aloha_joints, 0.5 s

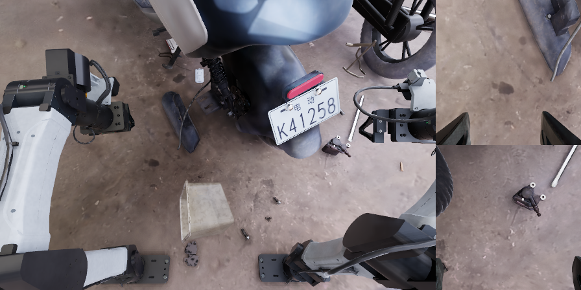R joints -41 91 114 -89 -19 -37, 278 -400 310, 49 1 -87, 0 -100 -1, 98. L joints 7 83 90 -69 7 0, 336 250 253, 46 -6 -89, 7 -99 10, 53. Camera 1 -1 710, 51 -1 -86, -1 -100 1
[0.120, 1.457, 1.568, -1.212, 0.114, -0.006, 0.54, -0.708, 1.596, 1.983, -1.560, -0.331, -0.643, 1.00]

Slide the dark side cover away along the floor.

[0.047, 1.616, 1.492, -0.888, 0.173, -0.242, 0.54, -0.708, 1.596, 1.983, -1.560, -0.331, -0.643, 1.00]
